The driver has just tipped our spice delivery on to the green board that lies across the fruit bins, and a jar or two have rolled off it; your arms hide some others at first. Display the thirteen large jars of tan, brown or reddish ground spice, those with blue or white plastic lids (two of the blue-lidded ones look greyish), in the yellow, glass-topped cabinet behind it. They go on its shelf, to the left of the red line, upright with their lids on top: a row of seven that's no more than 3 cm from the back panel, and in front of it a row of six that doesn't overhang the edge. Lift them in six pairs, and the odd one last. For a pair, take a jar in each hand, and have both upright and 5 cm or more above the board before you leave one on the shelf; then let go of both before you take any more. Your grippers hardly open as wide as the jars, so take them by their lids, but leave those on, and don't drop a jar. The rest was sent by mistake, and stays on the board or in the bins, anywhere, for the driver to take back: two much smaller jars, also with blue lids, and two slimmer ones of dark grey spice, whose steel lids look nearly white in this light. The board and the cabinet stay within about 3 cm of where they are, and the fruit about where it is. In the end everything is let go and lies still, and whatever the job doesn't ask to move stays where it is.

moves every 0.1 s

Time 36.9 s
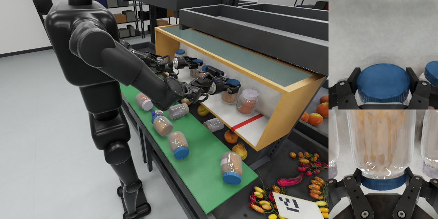C539 R590612443584513552448497585069e503579363 L555615510592508537463494593073e437589491

R500501500501500500518 L500503500500500500515
R500501500500500500518 L500504500500500500515
R491498495500500500516 L490500496500500500513
R482495490 L480493493
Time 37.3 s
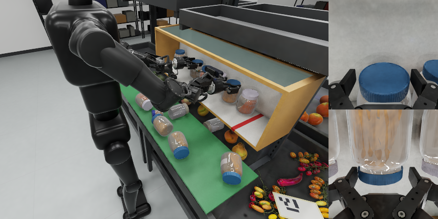C539 R588611442585512552448497586086e503580360 L553614509593507537463494593086e434590492

R472497484499499501500 L469494492501501501500
R466499481498498501500 L463497491501501502500
R463506486492490502500 L459506500504506508500
R462513490485483503500 L457514508506511514500
